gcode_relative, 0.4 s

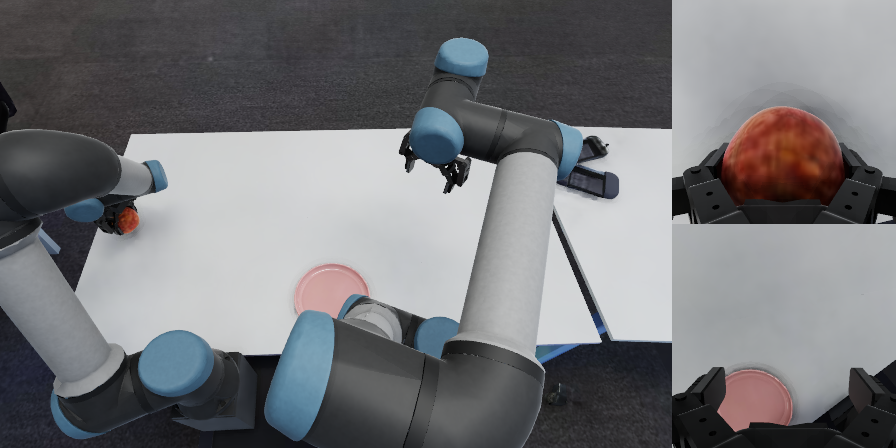R 331 -258 362, 1 -3 -100, -66 -75 1, 85. L 474 556 35, 0 0 -100, -95 30 0, 67. Camera -193 -31 999, 55 -3 -84, -5 -100 1

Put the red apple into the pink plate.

T2 G91 G1 X-2.5 Y-6.7 Z31.1 A0.0 B0.0 C0.0 S27.4
